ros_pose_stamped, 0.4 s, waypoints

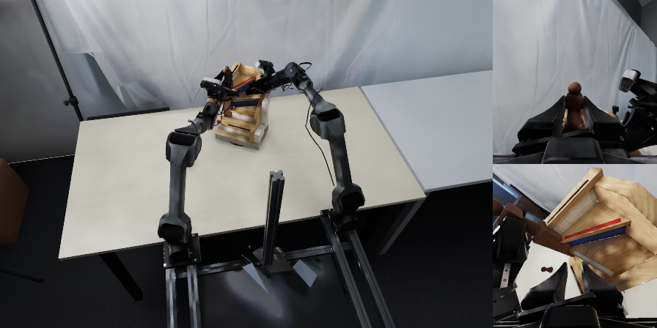R 537 -59 232, 38 68 -62, 48 -72 -50, 23. L 567 34 308, 82 -50 29, -52 -85 0, 27. Camera -560 166 1146, 62 -12 -78, -18 -98 0
right_pose: {position: {x: 0.5374, y: -0.0590, z: 0.2322}, orientation: {x: -0.886, y: -0.165, z: -0.278, w: 0.332}}
right_gripper: {position: 0.0233}
left_pose: {position: {x: 0.5666, y: 0.0338, z: 0.3082}, orientation: {x: 0.574, y: -0.159, z: 0.773, w: 0.218}}
left_gripper: {position: 0.0268}

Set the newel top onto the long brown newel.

right_gripper: {position: 0.0221}
left_pose: {position: {x: 0.5671, y: 0.0339, z: 0.3057}, orientation: {x: 0.576, y: -0.159, z: 0.771, w: 0.219}}
left_gripper: {position: 0.0538}
